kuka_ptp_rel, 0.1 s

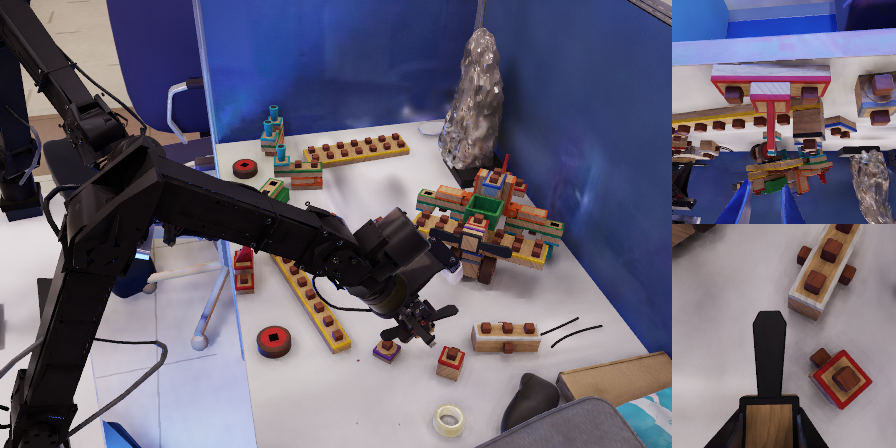R joints -2 115 81 -17 -2 -3, 517 -305 70, 60 4 -80, 6 -100 0, 31. L joints -58 102 64 -14 -33 148, 292 -30 102, 68 -20 -70, 28 96 0, 19. Camera 161 -819 740, 31 71 -63, 92 -40 0

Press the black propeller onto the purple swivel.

R: PTP_REL {A1 -1.46, A2 0.04, A3 0.23, A4 -0.90, A5 -2.98, A6 -4.02}
R: GRIP(0.4)
L: GRIP(20.4)
